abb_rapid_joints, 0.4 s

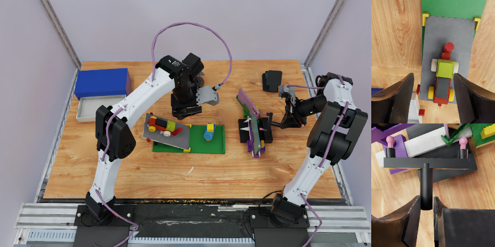R joints -24 113 89 -82 -43 -98, 323 -350 110, 9 70 -71, 93 -31 -19, 16. L joints -40 123 126 -81 6 49, 340 35 173, 8 -22 -97, -100 -2 -8, 49. Camera -196 -4 958, 52 2 -85, 1 -100 -2
T_ROB_R: MoveAbsJ [-24.2,112.5,89.1,-82.4,-42.8,-97.5], vmax, fine, tool0;
T_ROB_R: g_MoveTo 15.8;
T_ROB_L: MoveAbsJ [-39.7,123.0,125.5,-80.8,6.4,49.0], vmax, fine, tool0;
T_ROB_L: g_MoveTo 49.3;

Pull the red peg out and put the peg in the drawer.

T_ROB_R: MoveAbsJ [-24.4,112.3,89.1,-82.3,-43.6,-97.1], vmax, fine, tool0;
T_ROB_R: g_MoveTo 0.0;
T_ROB_L: MoveAbsJ [-41.7,125.3,122.4,-83.6,4.5,49.7], vmax, fine, tool0;
T_ROB_L: g_MoveTo 50.0;
